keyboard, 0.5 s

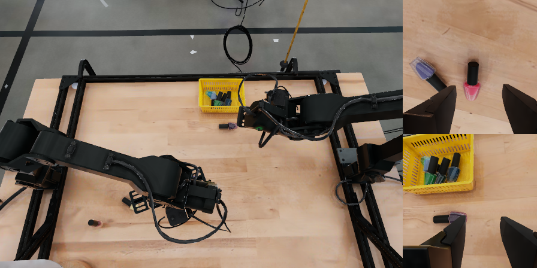R 170 625 346, -20 78 59, 97 24 2, 28. L -78 662 142, -4 98 18, -94 2 -34, 38. Camera 742, 0 91 42, 100 0 0

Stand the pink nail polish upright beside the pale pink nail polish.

L> f8 w6 i2 e1 j2 x1
